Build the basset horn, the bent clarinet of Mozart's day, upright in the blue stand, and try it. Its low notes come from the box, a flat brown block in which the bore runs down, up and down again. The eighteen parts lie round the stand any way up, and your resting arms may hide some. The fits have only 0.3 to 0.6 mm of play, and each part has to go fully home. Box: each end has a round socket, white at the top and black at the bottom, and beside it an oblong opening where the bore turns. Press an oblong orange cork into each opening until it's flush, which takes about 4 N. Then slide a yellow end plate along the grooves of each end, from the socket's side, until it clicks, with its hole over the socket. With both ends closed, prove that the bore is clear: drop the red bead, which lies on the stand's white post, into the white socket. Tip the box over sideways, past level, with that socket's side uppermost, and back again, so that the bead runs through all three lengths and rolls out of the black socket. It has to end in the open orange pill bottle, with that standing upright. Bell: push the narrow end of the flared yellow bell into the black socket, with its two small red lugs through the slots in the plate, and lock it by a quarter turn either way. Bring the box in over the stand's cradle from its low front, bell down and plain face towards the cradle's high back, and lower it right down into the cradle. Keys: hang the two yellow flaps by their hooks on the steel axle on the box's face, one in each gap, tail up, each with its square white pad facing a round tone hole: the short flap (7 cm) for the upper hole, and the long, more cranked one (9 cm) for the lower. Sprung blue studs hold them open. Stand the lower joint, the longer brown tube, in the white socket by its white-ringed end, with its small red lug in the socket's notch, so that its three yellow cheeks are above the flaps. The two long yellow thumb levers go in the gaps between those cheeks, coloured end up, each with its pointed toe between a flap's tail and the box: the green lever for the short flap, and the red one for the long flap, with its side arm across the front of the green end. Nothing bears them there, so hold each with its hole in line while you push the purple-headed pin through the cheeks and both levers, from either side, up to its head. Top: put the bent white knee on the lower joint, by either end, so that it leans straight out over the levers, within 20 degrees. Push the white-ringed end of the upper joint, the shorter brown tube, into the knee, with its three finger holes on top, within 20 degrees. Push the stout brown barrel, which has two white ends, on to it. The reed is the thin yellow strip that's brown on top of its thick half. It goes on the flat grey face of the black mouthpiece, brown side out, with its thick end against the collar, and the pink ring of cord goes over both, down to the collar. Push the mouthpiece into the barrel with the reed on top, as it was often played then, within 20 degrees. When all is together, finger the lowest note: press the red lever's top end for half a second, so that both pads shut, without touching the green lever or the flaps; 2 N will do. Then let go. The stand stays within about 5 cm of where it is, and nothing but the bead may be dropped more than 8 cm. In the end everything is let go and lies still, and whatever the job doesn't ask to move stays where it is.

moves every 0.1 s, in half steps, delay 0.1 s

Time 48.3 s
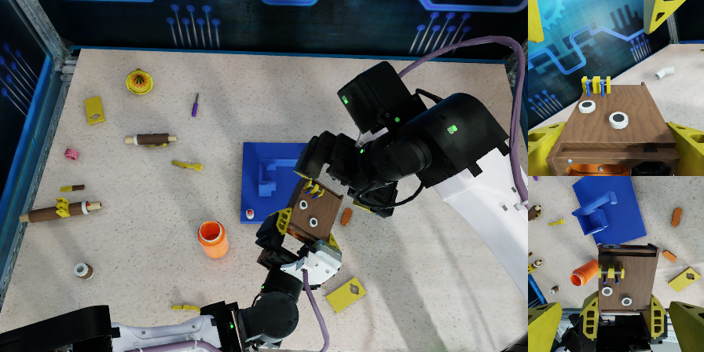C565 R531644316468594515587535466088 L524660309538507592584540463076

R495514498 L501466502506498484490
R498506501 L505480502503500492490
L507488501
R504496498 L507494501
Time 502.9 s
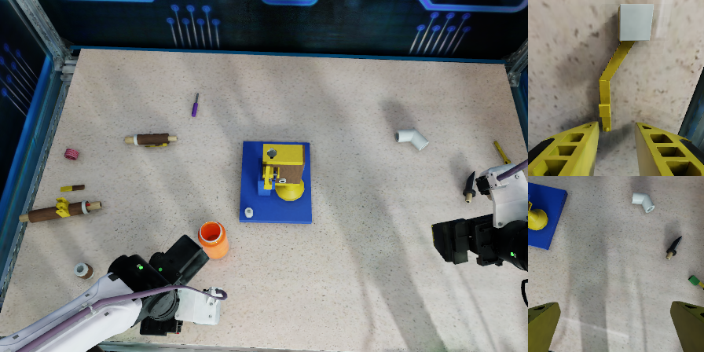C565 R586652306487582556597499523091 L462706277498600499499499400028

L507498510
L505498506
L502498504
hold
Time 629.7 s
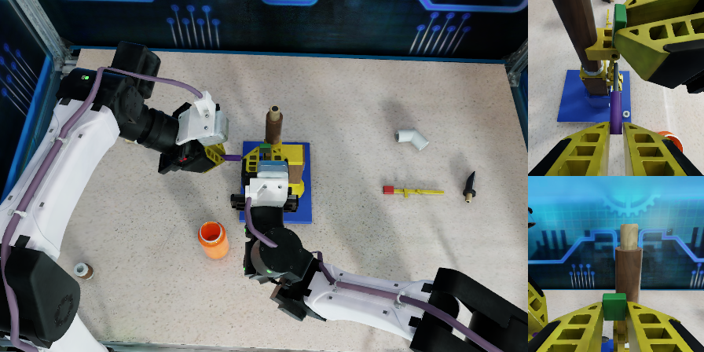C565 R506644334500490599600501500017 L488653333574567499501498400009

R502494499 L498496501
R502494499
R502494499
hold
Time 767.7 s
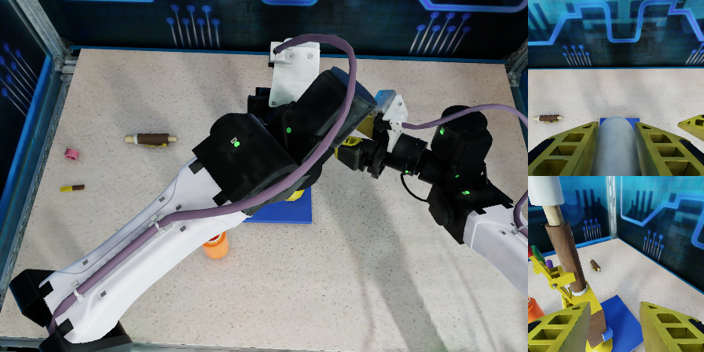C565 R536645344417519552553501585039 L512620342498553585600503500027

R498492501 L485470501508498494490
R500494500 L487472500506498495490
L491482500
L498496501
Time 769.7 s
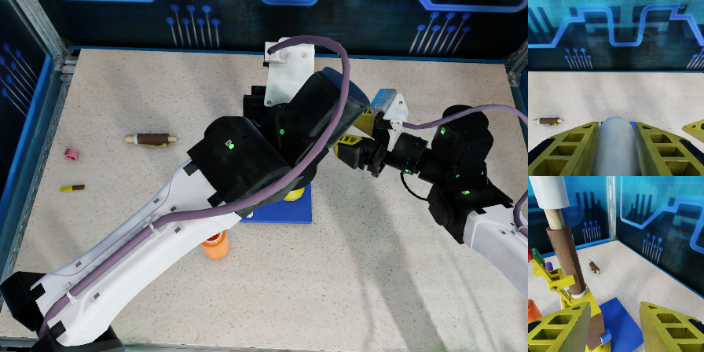C565 R535644345417517552553499585039 L511620343498550587600502501027

L491498491
L495500494
L494502492
L493506490
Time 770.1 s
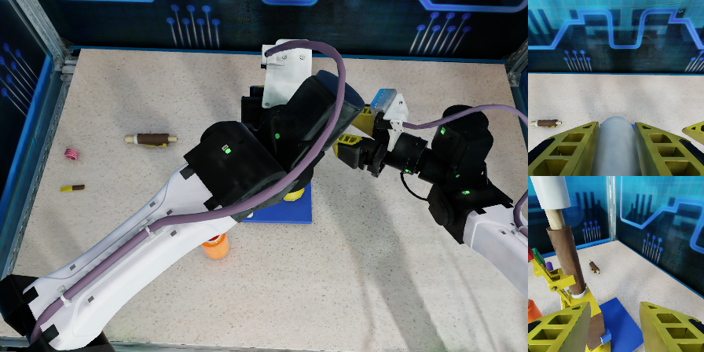C565 R535644345417517552553499585039 L511620343499548588600501500027

L491512491
L491512491
L493512490
L493512490
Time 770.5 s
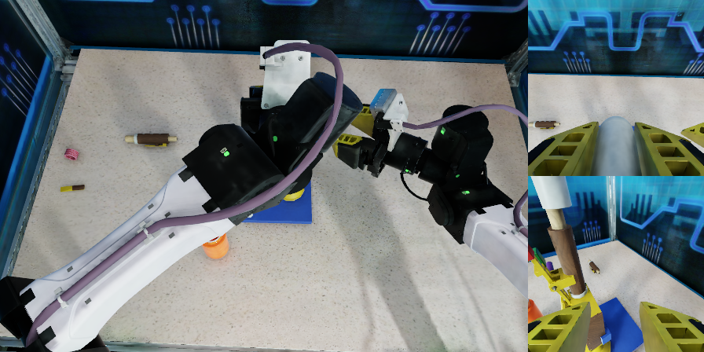C565 R535644345417517552553499585039 L511620343500547588600500501027

L493512490
L490512489
L490512489
L493512490
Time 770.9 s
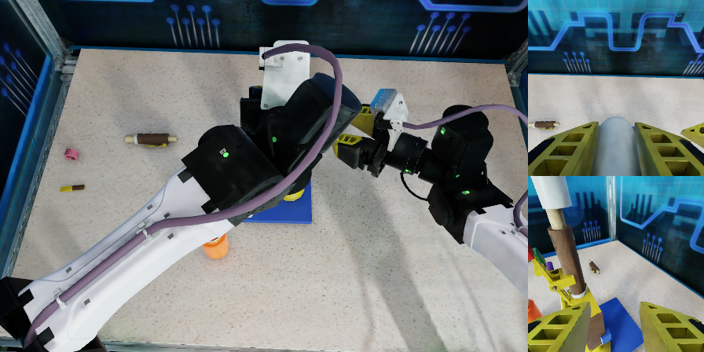C565 R535644345417517552553499585039 L511620343500547588600499501027

L497510495
L500512496
L500510496
L501510497
L501510497
L501510497
L501510497
L501510497
L501510497
L501510497
L501508497
L500508500
L502506499
L500506500
L500506500
L500506500
L499506498
L499506498
L500506500
L500506500
L500506500
L500506500
L497504493
L496504487
L498504487
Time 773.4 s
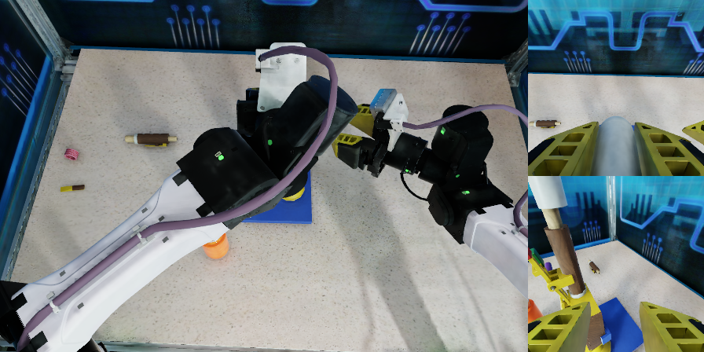C565 R535644345417517552553499585039 L510620342500547588600499500027

L505504491
L504504500
L503504505
L501504506
L501502506
L498502505
L495502504
L498502501
L498502496
L500504496
L501504493
L504504494
L506504495
L502504499
L499504503
L499504503
hold
L500504500
L500506500
L500506500
L500506500
L500506500
L500506500
L500506500
L500506500
L500506500
L500506500
L500506500
L500506500
L500506500
L500506500
L500506500
L499500498500500500490
L498494496502502499490
L497490493
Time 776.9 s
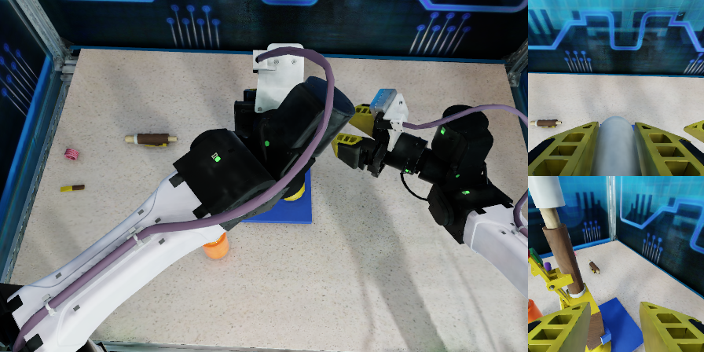C565 R535644345417517552553499585039 L509620342500547588600499500027

L496488491503502496490
L497488493
L497488495
L500488496
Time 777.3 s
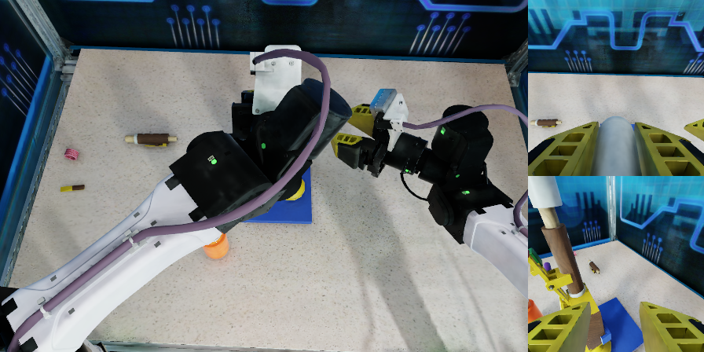C565 R535644345417517552553499585039 L508620341500547588600499500027

L500488496
L500488496
L500488496
L501488497
L501488497
L499488498
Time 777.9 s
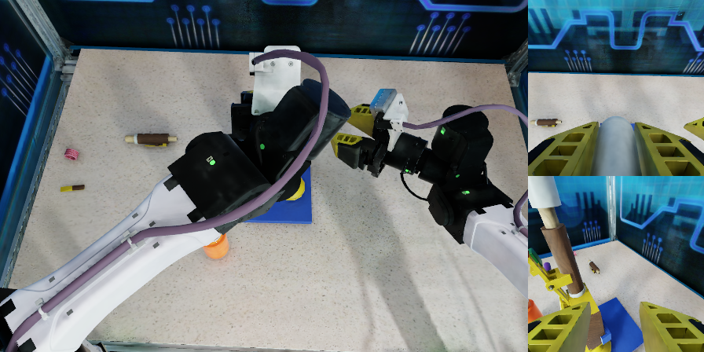C565 R535644345417517552553499585039 L508620341501547588600499500027

L499488498
L500490500
L498490501
L499484503
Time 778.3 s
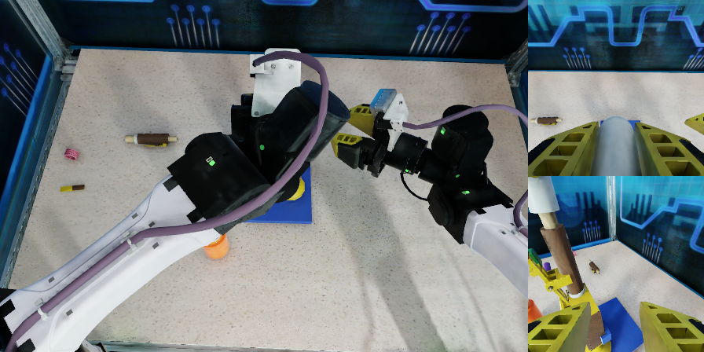C565 R535644345417517552553499585039 L508621340501549587600500499027

L499482503505498497490
L499482503505498497490
L497482504505498497490
L497482504505498497490
L499482503505498497490
L499482503505498496490
L499482503505498496490
L497482504505498496490
L499484503505498496490
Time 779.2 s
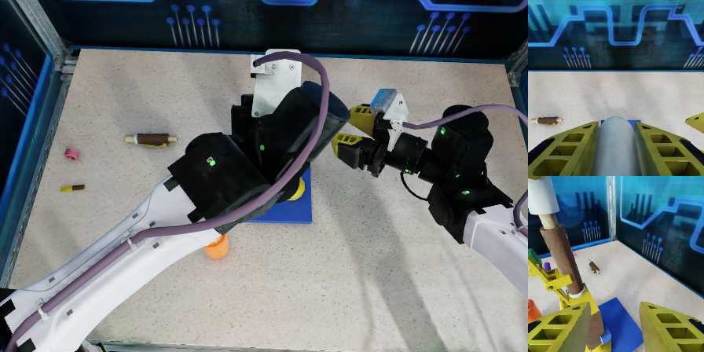C565 R535644345417517552553499585039 L508621340501549587600500498027

L499486503
L501490502
L499492503
L499496503
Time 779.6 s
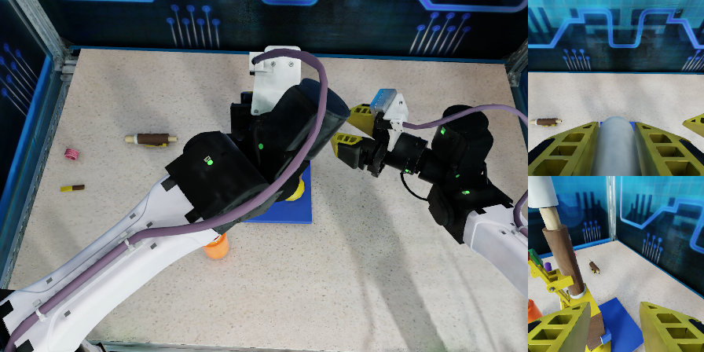C565 R535644345417517552553499585039 L508620340502548588600499499027

hold
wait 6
L507496501503502501490
L513494500
L513492500502502504490
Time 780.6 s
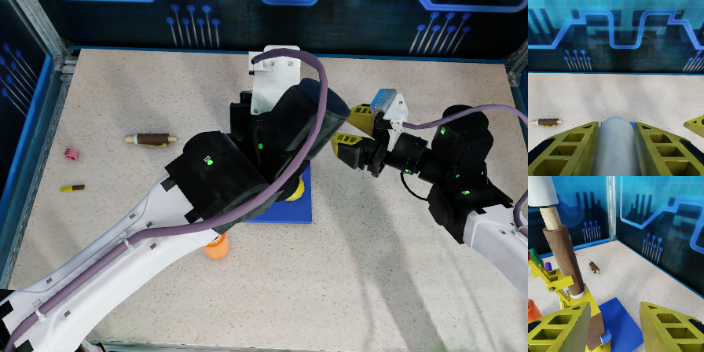C565 R535644345417517552553499585039 L508619340501548588600499499027

L512494503
L512506501
L513522500495502509490
L513526500495504509490
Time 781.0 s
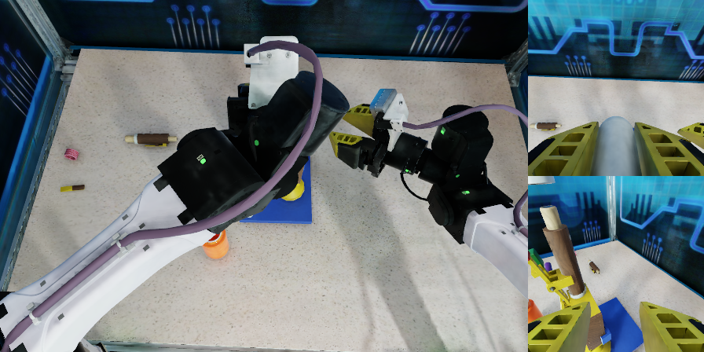C565 R535644345417517552553499585039 L508615341502545589600497500027

L513526500495504509490
L512526503495502509490
L511524504495502507490
L505520502496502506490
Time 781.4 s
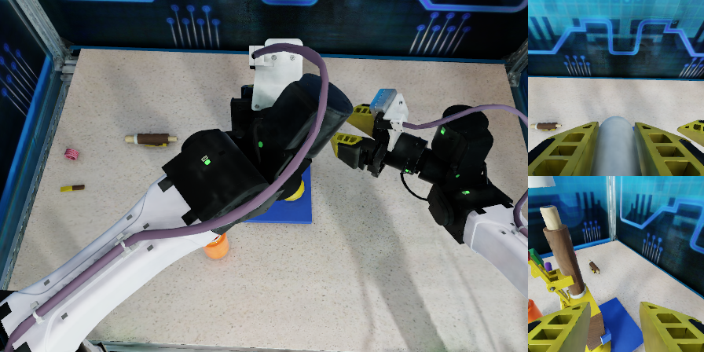C565 R535644345417517552553499585039 L509616341502545589600499499027

L500508500
hold
hold
hold
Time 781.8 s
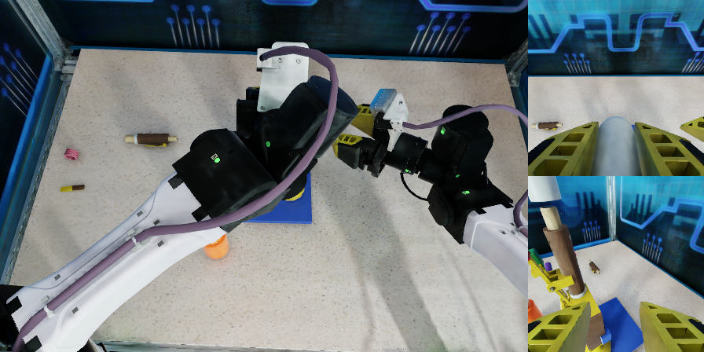C565 R535644345417517552553499585039 L510618341501547589600501498027

hold
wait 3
L498496496
L499494498
L499494498
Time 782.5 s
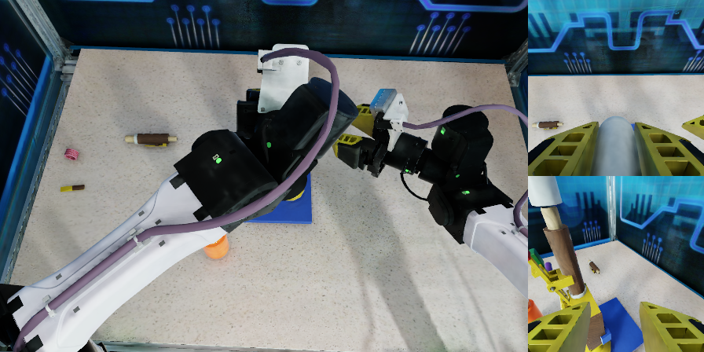C565 R535644345417517552553499585039 L510619341501547588600502498027

L499494498
L496498500
L495502503501498497490
L497502504
L500498504
L500502504
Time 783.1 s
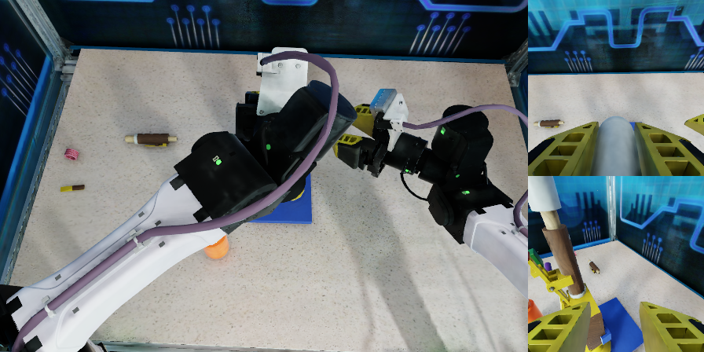C565 R535644345417517552553499585039 L509620341500548588600503498027

L500506504
L498500505502498495490
L500492504504498494490
L500490504504498494490
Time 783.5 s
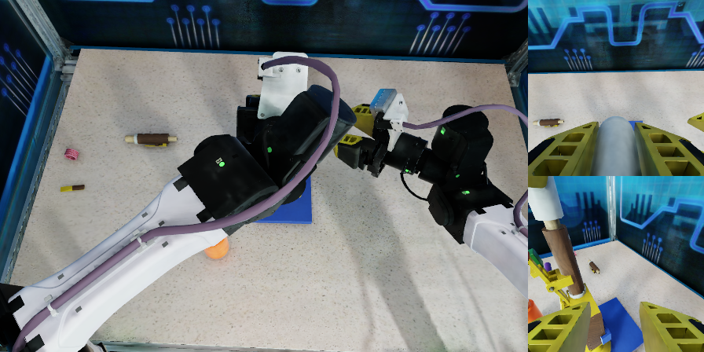C565 R535644345417517552553499585039 L510622341500548588600504498027

L499490503504500494490
L498490505504498494490
L499490503504498494490
L501490502502500495490
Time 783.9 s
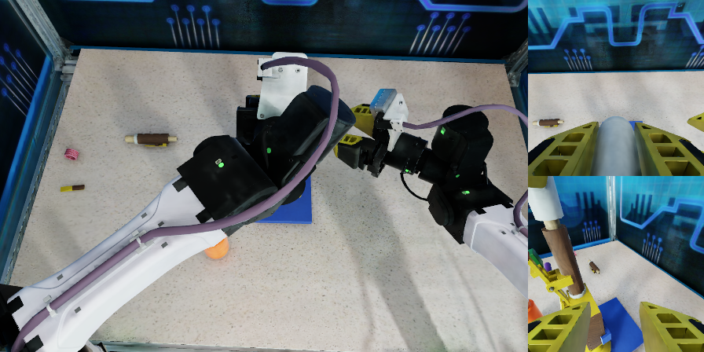C565 R535644345417517552553499585039 L509622341500548588600503498027

L501490502
L501492502
L501492502
L501494502
L501494502
L500494500
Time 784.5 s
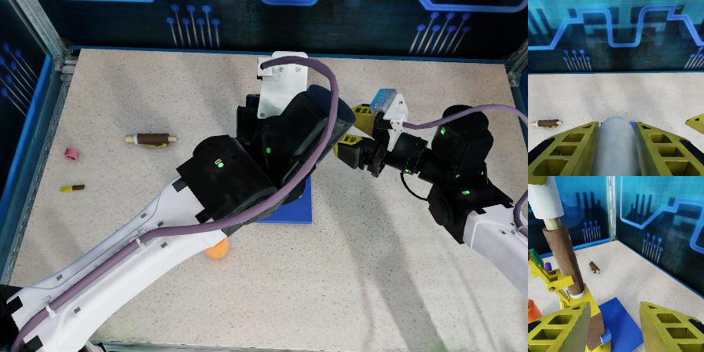C565 R535644345417517552553499585039 L510622341501547588600502498027

L500494500
L500494500
L500494500
L498494501
L498494501
L498496501
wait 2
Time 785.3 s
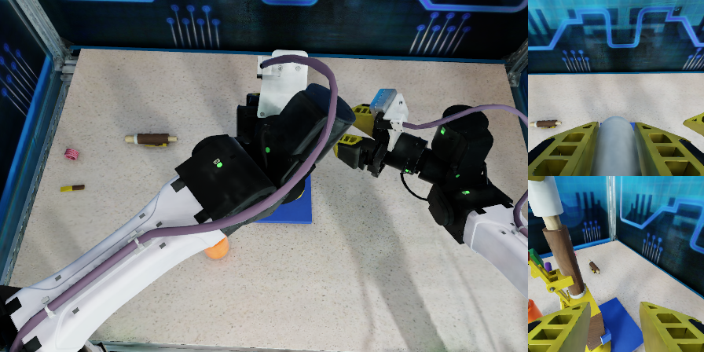C565 R535644345417517552553499585039 L510621341501547588600501498028

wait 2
L504508498500494500490
L505516496499488503490
L505522496497482504490
L502536499495478509490
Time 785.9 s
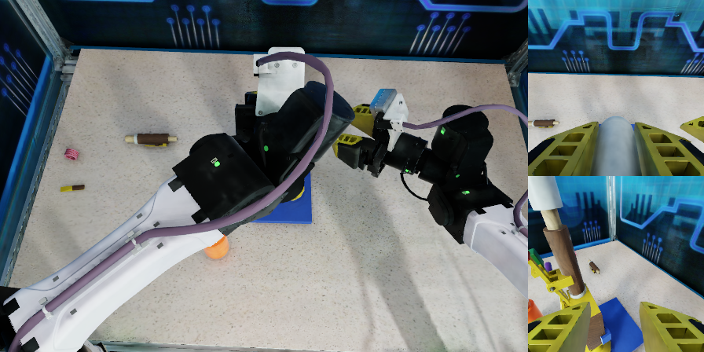C565 R535644345417517552553499585039 L509619341501546589600497500028

L504554500494480514490
L507570501489484519490
L504570500490488520490
L506562499492492520490
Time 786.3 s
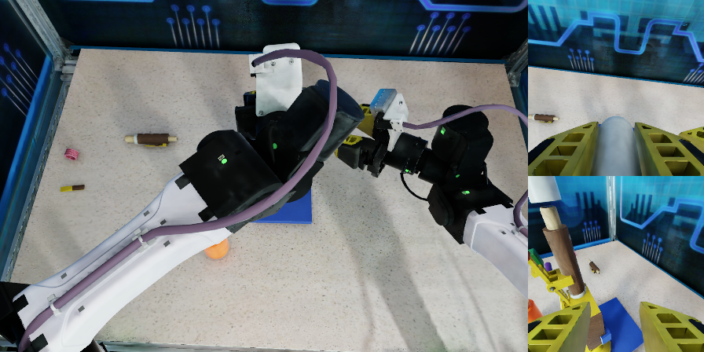C565 R535644345417517552553499585039 L509619341496546589599493508028

L504556500493496519490
L504558503494500520490
L505558502494506520490
L505552502494512520490
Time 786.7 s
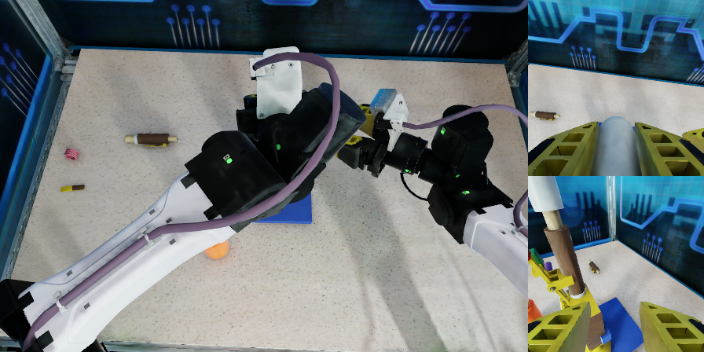C565 R535644345417517552553499585039 L509621341494546588599494510028

L505540497495520518490
L509540496493526519490
L508536498494520516490
L509534500494514514490
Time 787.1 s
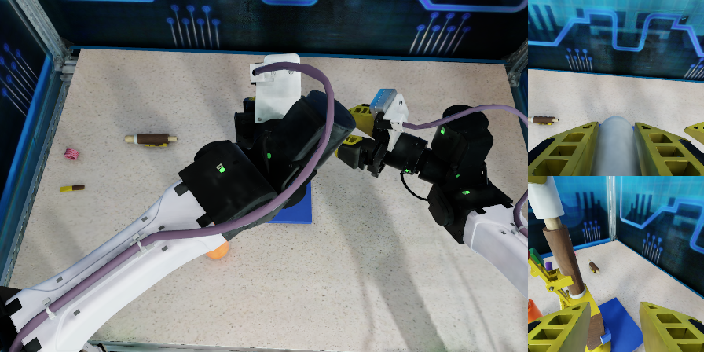C565 R535644345417517552553499585039 L509622341499545589600496503028

L510530502495508513490
L505528502496506511490
L505528502496506511490
L505528502496504511490
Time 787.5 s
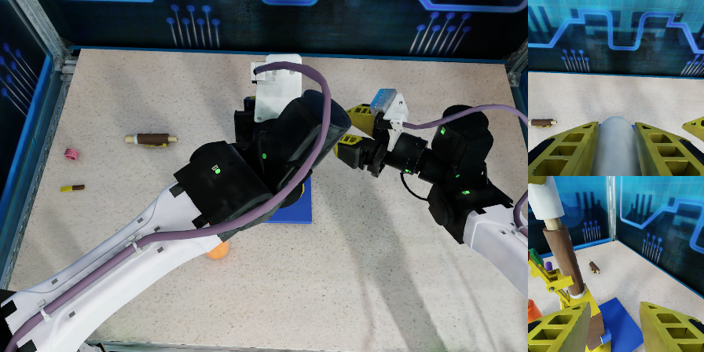C565 R535644345417517552553499585039 L510622341502545589600496500028

L503528501496504511490
L503528501496504511490
L504528500496504511490
L503528501496504511490
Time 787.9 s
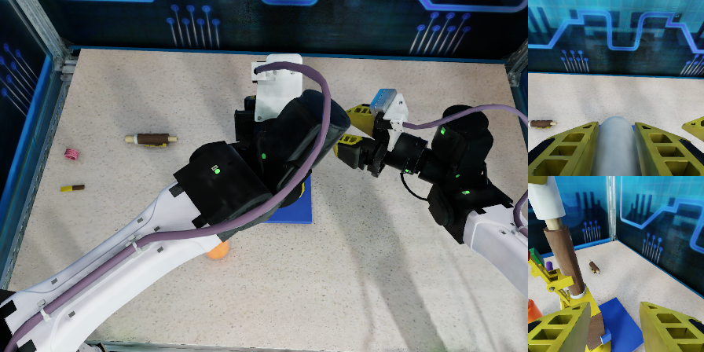C565 R535644345417517552553499585039 L510622341502545589600497499028

L502528499494502510490
L502528499494502510490
L502526499493500508490
L502526499493500508490
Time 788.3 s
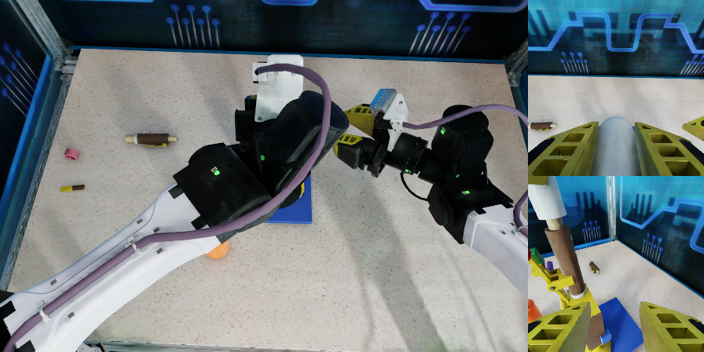C565 R535644345417517552553499585039 L510622341502544590600498498028

L502526499495500507490
L502524499495500507490
L502524499495500507490
L502524499495500507490
L502524499495500507490
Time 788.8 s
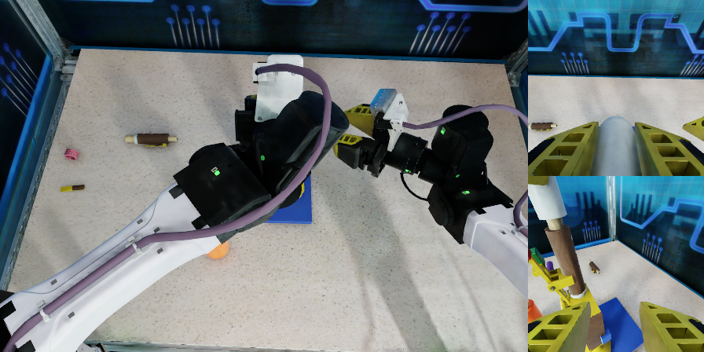C565 R535644345417517552553499585039 L510622341502544590600498499028

L502522499494500505490
L504520498494502505490
L504518498495502504490
L504518498495502504490
L502518499495502504490
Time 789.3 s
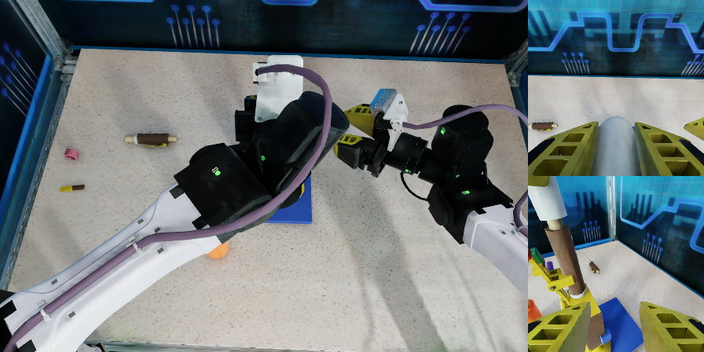C565 R535644345417517552553499585039 L510622341502544590600498499028

L502516499495500504490
L502516499495502504490
L502516499495502504490
L503516501495502503490
L502516499495502503490
L502514499
L504514498
L504514498
L504514498
L504514498
L504514498
L502514499
L503516501492514506490
L503518501487526506490
L502526499486532509490
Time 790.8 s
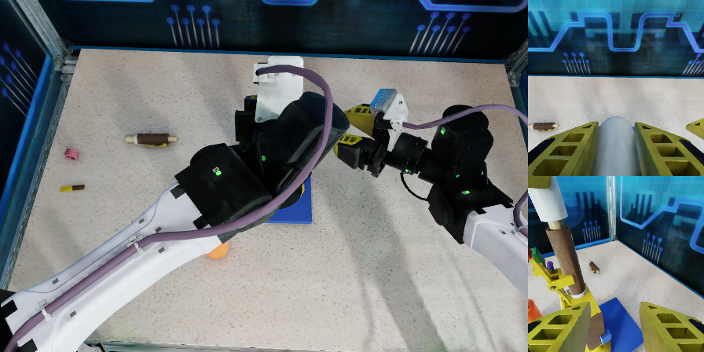C565 R535644345417517552553499585039 L509623342502544590600499498028

L502536495485532510490
L505534493486526509490
L504536494487518511490
L503538492487514511490
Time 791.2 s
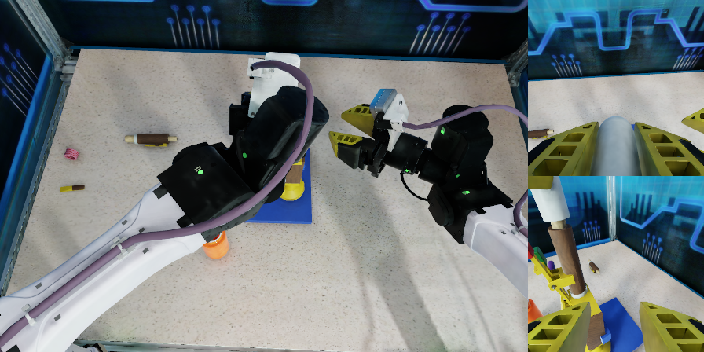C565 R535644345417517552553499585039 L509623342511545589599499488028

L503538492488506508490
L504538489488500508490
L504536489488490508490
L501536493487482506490
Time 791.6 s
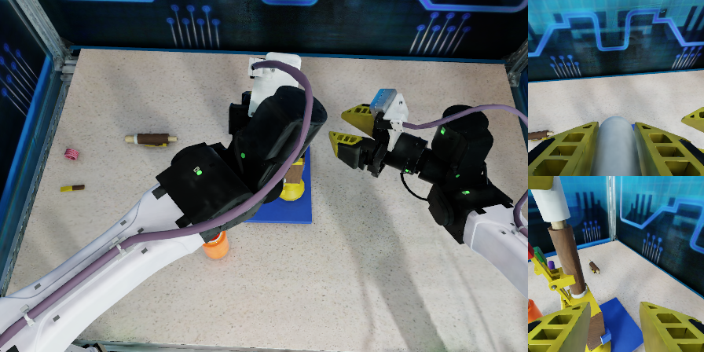C565 R535644345417517552553499585039 L510623342511545589599500488028

L499528494489482505490
L497522495492486502490
L497518495493492499490
L498514496493494499490
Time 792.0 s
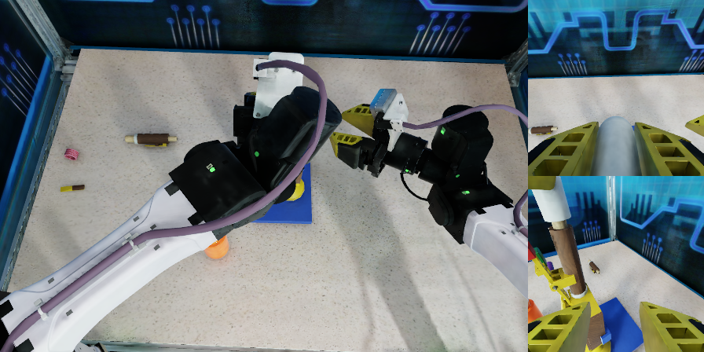C565 R535644345417517552553499585039 L510623342505545589600500495028

L500514496494496501490
L500514496494498501490
L500514496494498501490
L502514495494498501490
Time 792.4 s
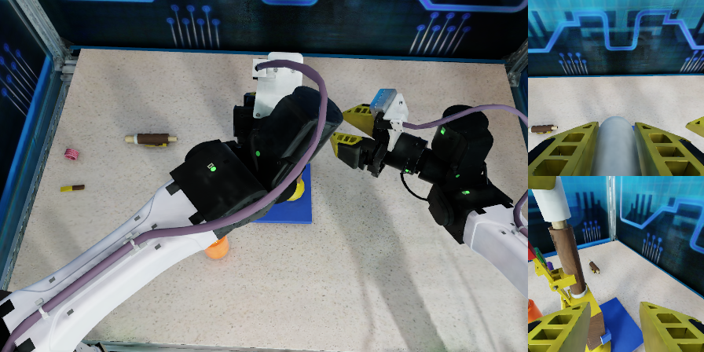C565 R535644345417517552553499585039 L509623342504545589600500496028

L502514495494498501490
L502514495494498501490
L502514495494498501490
L502514495494498501490
L502514495494498501490
L502514495494498501490
L502514495494500501490
L502514495494500501490
L502514495494498501490
L501518497489484501490
L500522500483470502490
L500532500482468504490
L497540493484470503490
L496542487487482500490
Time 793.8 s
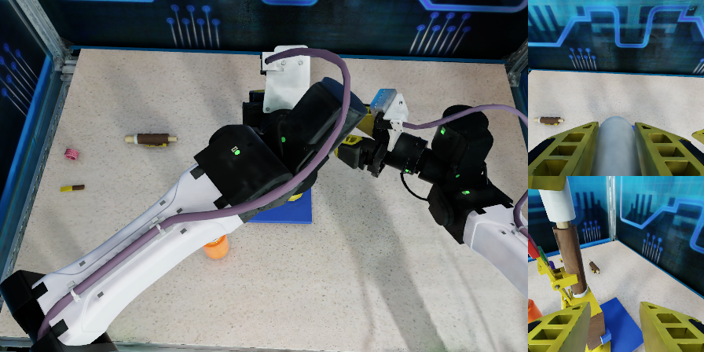C565 R535644345417517552553499585039 L510623344493548587600502507028

L497542488487490502490
L497534493490500503490
L496526495492508502490
L497526495490518503490
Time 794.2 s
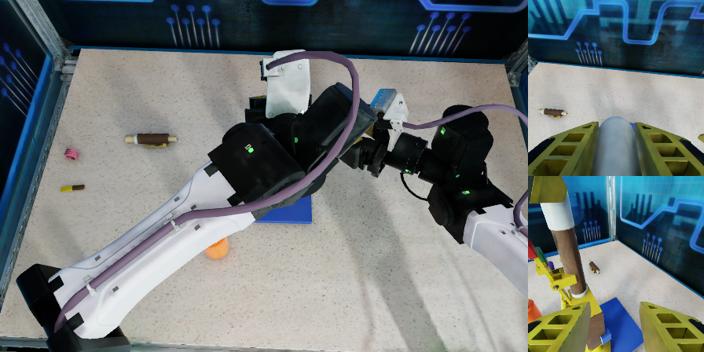C565 R535644345417517552553499585039 L509625343488549586599501513028

L504526494490528503490
L505518497492524502490
L505508502494518501490
L505502502496512500490
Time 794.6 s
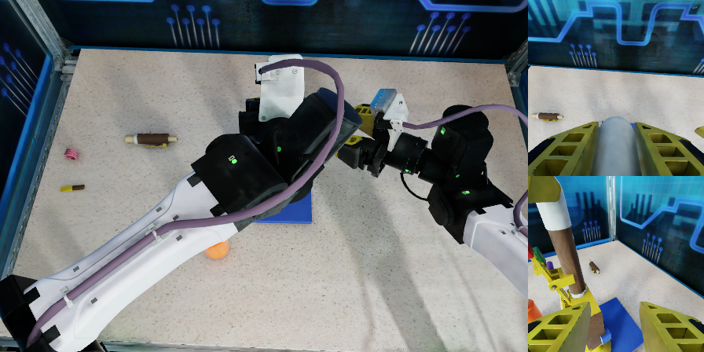C565 R535644345417517552553499585039 L509625342495548588600500506028

L504496503497508499490
L501496502496506497490
L501496502498506496490
L501496502498506496490
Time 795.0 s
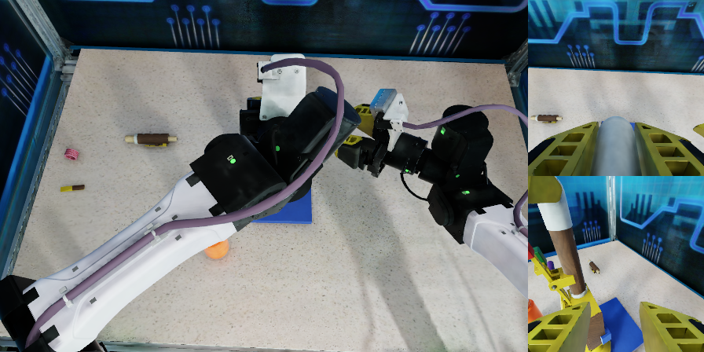C565 R535644345417517552553499585039 L509625343496548588600501504028

L501496502498506496490
L498496501498506496490
L498496501498504496490
L498496501498504496490
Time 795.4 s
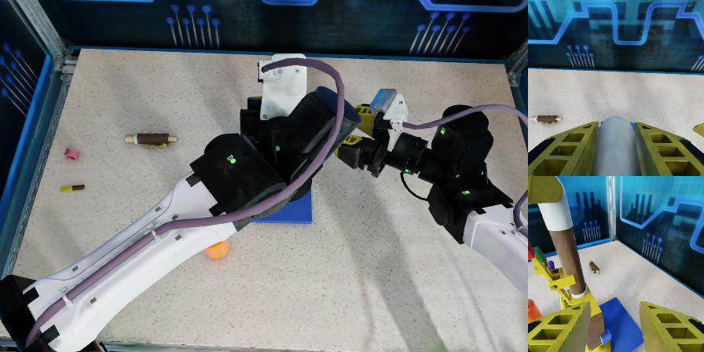C565 R535644345417517552553499585039 L510625343496548588600501504028

L498496501496504497490
L498496501496504497490
L498496501498504496490
L498496501498504496490
L498496501496504497490
L498496501496504497490
L500500500499502498514
L503502501500500500513
L502496490500500500512
L504460485508498494500
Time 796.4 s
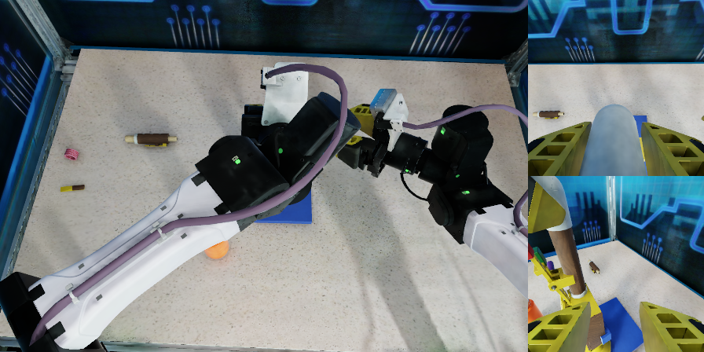C565 R535644345417517552553499585039 L510632342494554584600507502039

L501424475516498483500
L503406470521496479500
L502398472524496475500
L496392478525492474500
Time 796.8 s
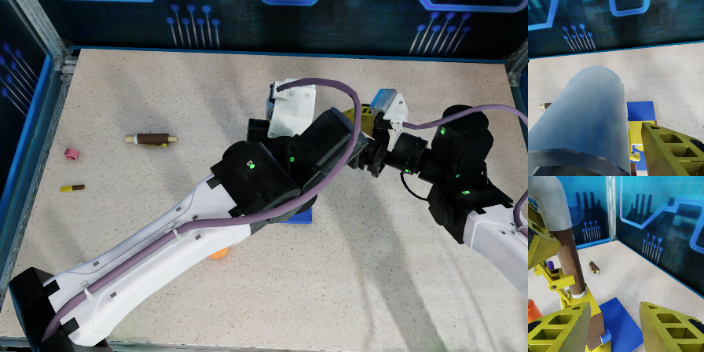C565 R535644345417517552553499585039 L511637338493558581599514499040

L490384485526490472500
L489378486528490471500
L489374487530490470500
L489376487532490469500
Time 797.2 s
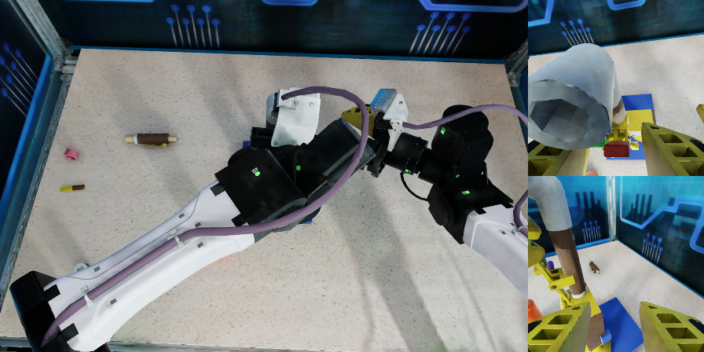C565 R535644345417517552553499585039 L511637334493560580599516497040

L489376490532490469500
L487376495532488469500
L484376499531488467500
L485376501533488467500
